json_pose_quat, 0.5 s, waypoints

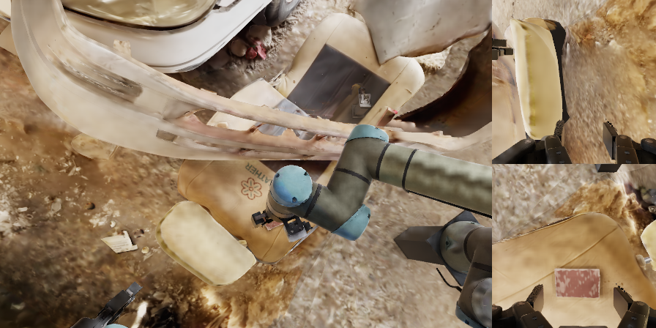R 389 86 484, -12 11 -99, 21 97 8, 78. L 438 486 549, 19 -67 -72, -19 69 -70, 46. Camera 407 172 1433, 15 -10 -98, -57 -82 0
{"right": {"position": [0.389, 0.086, 0.484], "rotation": [0.064, -0.102, -0.992, -0.048], "gripper": 0.078}, "left": {"position": [0.438, 0.486, 0.549], "rotation": [0.053, -0.123, 0.919, -0.371], "gripper": 0.046}}

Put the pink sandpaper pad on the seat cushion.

{"right": {"position": [0.383, 0.091, 0.442], "rotation": [0.095, -0.090, -0.985, -0.114]}}
